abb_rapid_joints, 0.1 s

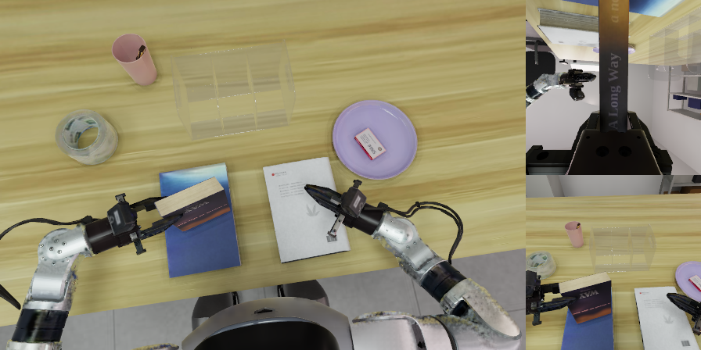R joints 9 -67 31 -13 50 -29 27, 235 -116 142, 61 79 -10, -79 61 0, 0. L joints 7 72 -1 -14 -57 0 -61, 225 130 189, 28 -93 -24, 96 30 -2, 27. Camera 117 -4 764, 25 -4 -97, -14 -99 1
T_ROB_R: MoveAbsJ [8.8,-67.1,31.0,-12.6,50.0,-28.9,26.8], vmax, fine, tool0;
T_ROB_R: g_MoveTo 0.0;
T_ROB_L: MoveAbsJ [7.2,71.8,-1.4,-13.7,-56.6,-0.3,-60.6], vmax, fine, tool0;
T_ROB_L: g_MoveTo 27.1;

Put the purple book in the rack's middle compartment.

T_ROB_L: MoveAbsJ [10.9,74.6,4.3,-28.6,-63.1,8.1,-39.0], vmax, fine, tool0;
T_ROB_L: g_MoveTo 0.0;
